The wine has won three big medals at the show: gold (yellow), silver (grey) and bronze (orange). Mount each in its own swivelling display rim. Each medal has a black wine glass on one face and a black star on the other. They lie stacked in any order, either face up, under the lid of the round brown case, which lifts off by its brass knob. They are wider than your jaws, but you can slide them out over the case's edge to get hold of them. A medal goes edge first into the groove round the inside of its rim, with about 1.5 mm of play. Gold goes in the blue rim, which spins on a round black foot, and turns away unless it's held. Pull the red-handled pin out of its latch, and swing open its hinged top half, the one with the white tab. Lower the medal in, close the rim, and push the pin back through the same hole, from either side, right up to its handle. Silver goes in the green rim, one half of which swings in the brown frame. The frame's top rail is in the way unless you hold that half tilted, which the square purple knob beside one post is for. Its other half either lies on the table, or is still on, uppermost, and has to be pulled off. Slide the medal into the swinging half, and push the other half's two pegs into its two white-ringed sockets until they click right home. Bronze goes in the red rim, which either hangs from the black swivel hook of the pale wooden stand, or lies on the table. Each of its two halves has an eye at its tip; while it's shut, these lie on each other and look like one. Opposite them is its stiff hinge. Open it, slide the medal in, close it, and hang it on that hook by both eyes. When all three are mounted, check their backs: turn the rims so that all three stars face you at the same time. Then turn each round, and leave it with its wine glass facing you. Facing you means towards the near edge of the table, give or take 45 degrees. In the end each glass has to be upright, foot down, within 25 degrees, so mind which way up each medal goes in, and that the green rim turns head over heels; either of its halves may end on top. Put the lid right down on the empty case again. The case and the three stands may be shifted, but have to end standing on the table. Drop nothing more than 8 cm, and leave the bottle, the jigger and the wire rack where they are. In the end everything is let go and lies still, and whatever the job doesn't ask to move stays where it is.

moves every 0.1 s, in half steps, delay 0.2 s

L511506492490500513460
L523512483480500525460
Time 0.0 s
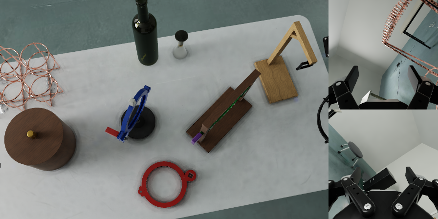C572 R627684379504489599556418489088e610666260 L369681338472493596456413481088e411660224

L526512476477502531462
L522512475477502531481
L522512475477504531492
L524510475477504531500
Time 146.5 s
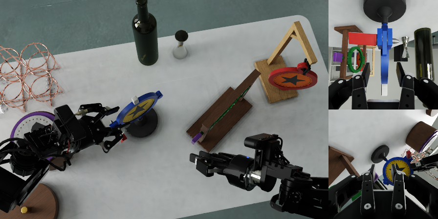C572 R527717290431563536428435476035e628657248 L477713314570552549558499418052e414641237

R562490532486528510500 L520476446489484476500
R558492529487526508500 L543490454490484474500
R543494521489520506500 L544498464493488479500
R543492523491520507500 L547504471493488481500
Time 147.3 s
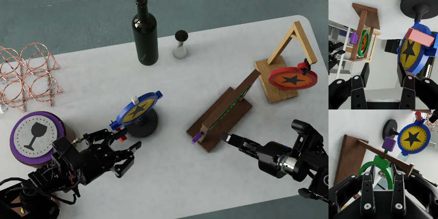C572 R547712301436560547437423513035e636648239 L487709299572538558568474432054e408643228

R543494521491518507500 L556516480491490480500
R543492521491518509500 L555518484489490476500
R551488526488524514500 L560520489488482472500
R541494520493516509500 L546518487491490480500
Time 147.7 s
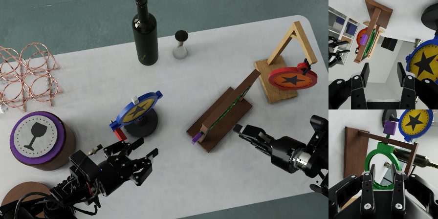C572 R555710305438559552446420527035e638645236 L497713296572531562570459441054e411652229

R534496515493512505500 L546516489491492478500e522560487
R534492515491516509500 L547520499490484472500e532576478
R525494512495512505500 L554530490485484467500
R510502501 L552528494483486465500
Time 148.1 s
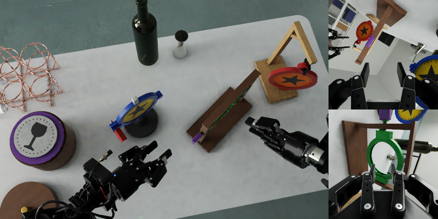C572 R562708309440558555456419538035e639642234 L506716294570524568567445450054e416663229

L545520499483488465500
L540518500483490465500e542564462
L534512503485492465500e539558457
L527516498481492465500
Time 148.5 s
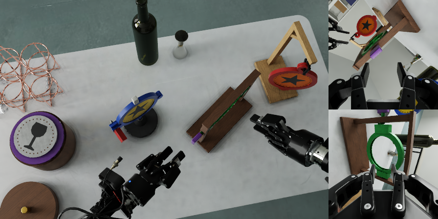C572 R564708310441558557459419541035e639641233 L515721294568515572555425464054e424677225

L520510501481494465500
L518504503481496467500
L511500506481498467500
L509494505481500465500
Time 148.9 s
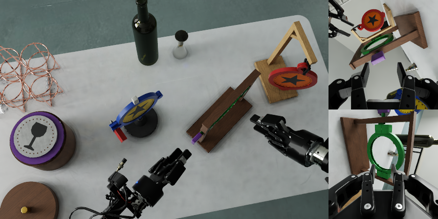C572 R564708310441558556459419541035e639641233 L519724294567508574536409477054e431686219

L505492509481500467500
L504488511481502467500
L513490520487502478500
L520494527494502489500e528512504
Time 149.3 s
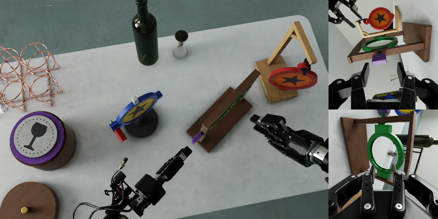C572 R564708310441558556459419541035e639641233 L521723295569502573512401491054e435689217

L522490528497502491500e530512504
L514496516497500493500
L512498512
L510496514
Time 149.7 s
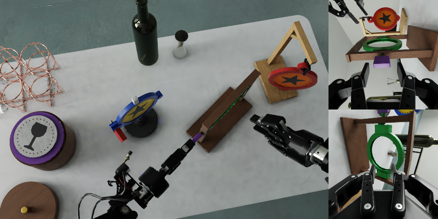C572 R564708310441558556459419541035e639641233 L524722299570500572503400497054e439690217

L510494516
L510496516
L510496514
L512496514
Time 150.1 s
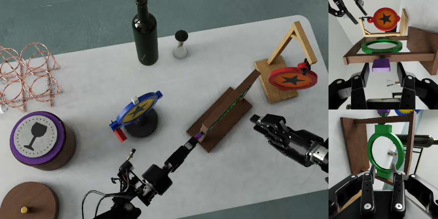C572 R564708310441558556459419541035e639641233 L526722301570500572503400497054e441691219

L508496511
L503494509
L499496506
L499496504
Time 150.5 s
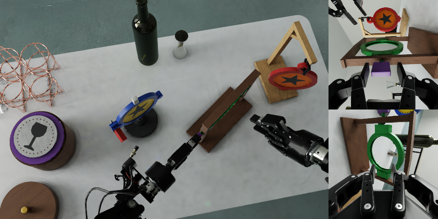C572 R564708310441558556459419541035e639641233 L528722303570500572503400497054e443691220

L499496504
L499496504
L499496504
hold
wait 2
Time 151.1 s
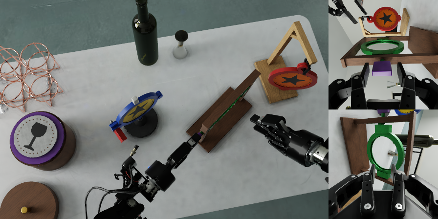C572 R564708310441558556459419541035e639641233 L528722303570500572502400497054e443691220

hold
L500500500500500500460
L500500500500500500460
L500500500500500500460
L500502498500500500467
L500502498500500500467
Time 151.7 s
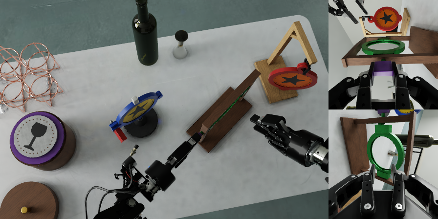C572 R564708310441558556459419541035e639641233 L528722303570499572502400497033e443691220

L500502500500500500467
hold
hold
hold
hold
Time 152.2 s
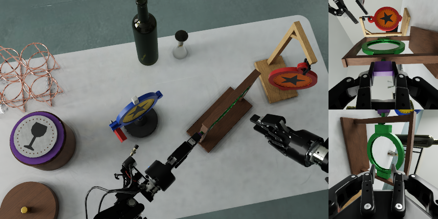C572 R564708310441558556459419541035e639641233 L528722303570499572502400497033e443691221

L500502498524500526490
L500502498549500552490
L500502500556500559490
L500502500556500559490
L500502500558500561490
L498504500558500561490
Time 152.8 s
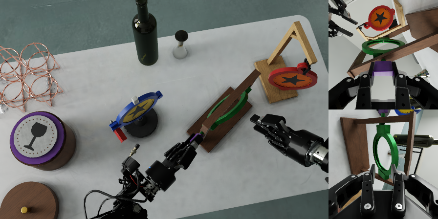C572 R564708310441558556459419541035e639641233 L528721303569499572535413465033e442689224

L498504500531500535490
L498504500507502509490
L498504500e499504492
L498504500e499506492
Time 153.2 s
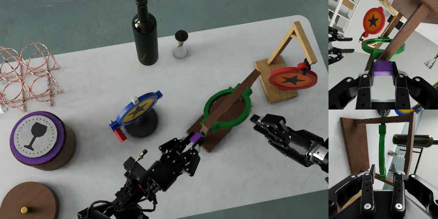C572 R564708310441558556459419541035e639641233 L529721303570499572558442443033e442686228

L498504498
L498504498
L498504498
L498504498
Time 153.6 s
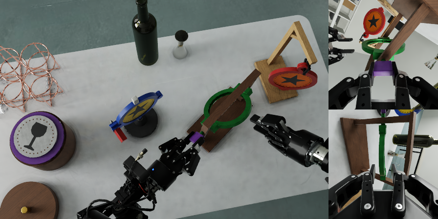C572 R564708310441558556459419541035e639642233 L529721303570499571558443442033e442687227

R490510511 L498504498
R481518519498498498500 L498504498
R475518520 L498504498
R480508513 L498504498
R484508510 L498504498
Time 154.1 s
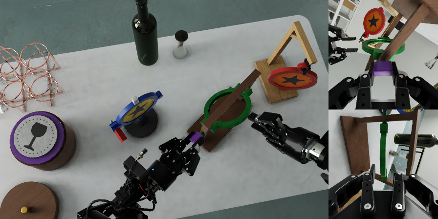C572 R563710312442559556458419541035e638644235 L529721303570499571558443442033e442687227

R486510510 L498504498
R486510510 L498504498
R487508508498500500500 L498504498
R489508508 L498504498
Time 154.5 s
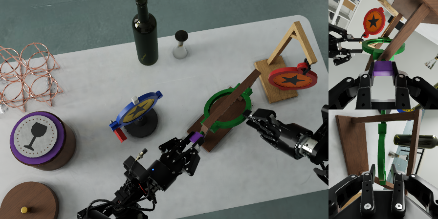C572 R560712315442559556458419541035e637648238 L529721303570499571558443442033e442687227

R487508508 L498504498
R489510508498498498500 L498504498
R491506505 L498504498
R494500501 L498504498
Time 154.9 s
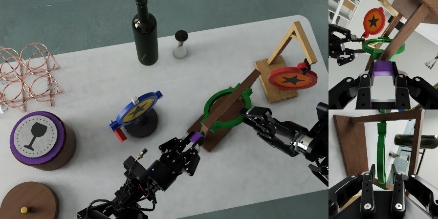C572 R559714316442560555457420542035e635650239 L529721303570499571558443442033e442687227

R496500497 L498504498
L498504498
L498504498
L498504498
L498504498
L498504498
L498504498
R498500500500500500464 L498504498
R498500500500500500464 L498504498
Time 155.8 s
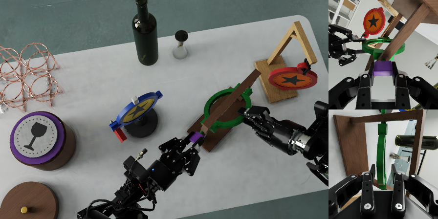C572 R558714317442561555456421542035e635650240 L529721303570499571558443442033e442687227

R498500500500500500477 L498504498
R500500502500500500487 L498504498
R500500502500500500487 L498504498
R500500500500500500487 L498504498
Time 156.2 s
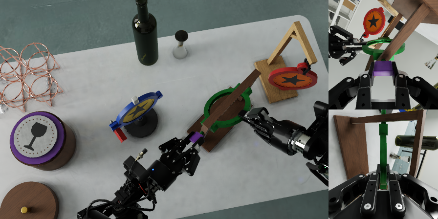C572 R558714317442561555456421542013e635650240 L529721303570499571558443442033e442687227

L498504498
L498504498
L498504498
L498504498
L498504498
L498504498
L498504498
L498504498
R507492493 L498504498
R514484486 L498504498
R521480483 L498504500
R523480481
R525480481
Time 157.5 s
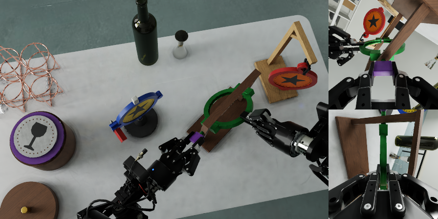C572 R559712315442561554456421542013e636648239 L529721303570499571558443442033e442687227

R525478483
R517486492
R509494497
hold
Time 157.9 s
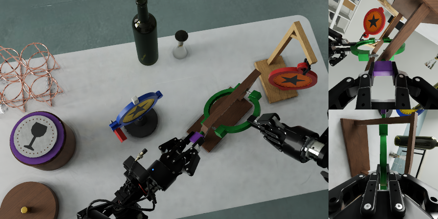C572 R563709311442561554456421542013e638643235 L529721303570499571558443442033e442687227

hold
R504498503
R504498503
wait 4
R515486484502500502490 L498504500500500500521
R527472468502498502490 L498504500500500500521
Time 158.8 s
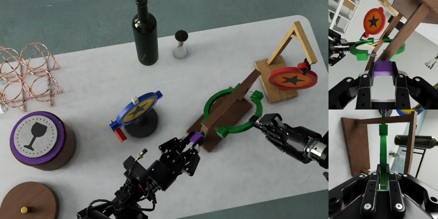C572 R563708311442561554456421542013e639641234 L529721303570499571558443442033e442687227

R517502452500488502490 L486502486500498500519
R498532447497478504490 L478496474500500500505e473508464
R488548444495478505490 L470500471e470510457
R481546451497480508490 L453498477496496501500
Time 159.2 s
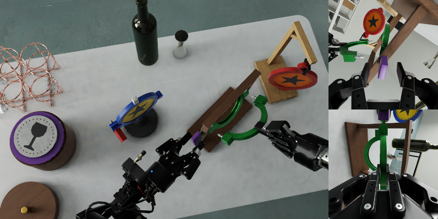C572 R565706304437558551456419538013e640637230 L527721301570499571558443442053e440687226

R473550448495478507490 L444490480493494505500
R471550447495478507490 L440486485495494507500
R469546449495478509490 L436480495493496509500e442474469
R467546449495478509490 L430478506488494510500e442466471
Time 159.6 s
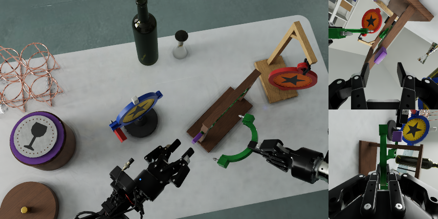C572 R562715294427556539454418532013e640641230 L519720297568503573561442446054e431685219

R463546450495478509490 L425474513488492512500
R456542453495478509490 L427476513488492514500
R454540457497478510490 L424472521488492514500
R452536458497476510490 L426474519488492514500
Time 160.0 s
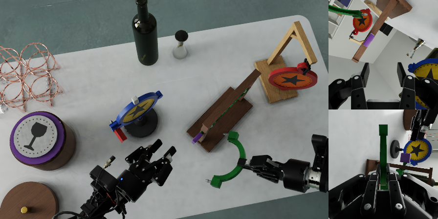C572 R556724284419553525453416527013e638649232 L506716297564515575567442454054e420678215

R441532473501478510490 L426474521489492517500
R431526488506480511490 L426478521487492516500
R427524491508480511490 L426478523487492516500
R432524506511486510490 L426480521487492516500
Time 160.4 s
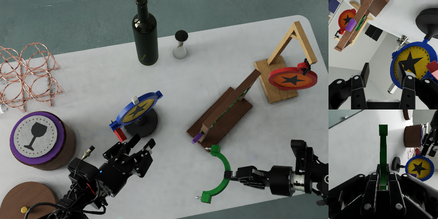C572 R547732278413549512454413520013e634659236 L491713301558530576576445464054e411668214

R436524523515492508490 L426480523487492516500
R439522529515494506490 L426482523487492518500
R457524518510496503490 L426484523487490518500
R476526509506496503490 L426486523487490516500
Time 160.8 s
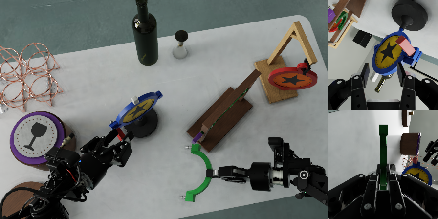C572 R535737280410543509457410509013e626669240 L477711304549545575583451475054e406658213

R490530502 L428488524487490516500
R492526501 L425490525487490518500
R492522497 L425490525487490516500
R492522497 L425490525487488516500
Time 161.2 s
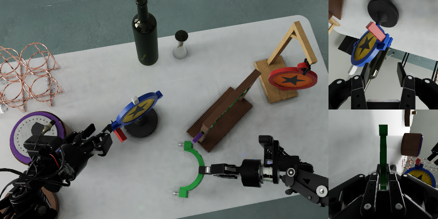C572 R532743283410542509458409504013e620674243 L462710308538559571590459486054e404651214

R494514497 L425492525487486516500
R494504497 L429492526490486515500
R494500497 L427494526490488515500
R496500497e498510490 L430496524489488517500
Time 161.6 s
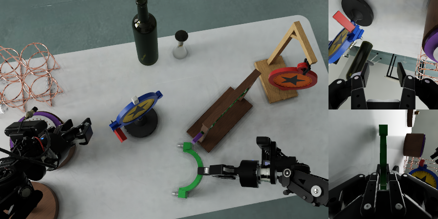C572 R531746282410542509459409505013e618676243 L447711312524570567595469498054e404646216

R496500497e498510488 L430498524490486515500
R494500497 L436502523490486513500
R496502497 L432504522490484515500
L436506523492484515500e511486532
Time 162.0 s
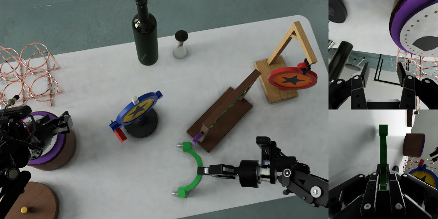C572 R531746282409542509459409504013e618677242 L432711315509578562598481510054e405644220

L438506523492486513500e513486532
L463496519497492508500
L471502516499492506500
L470512512497490508500
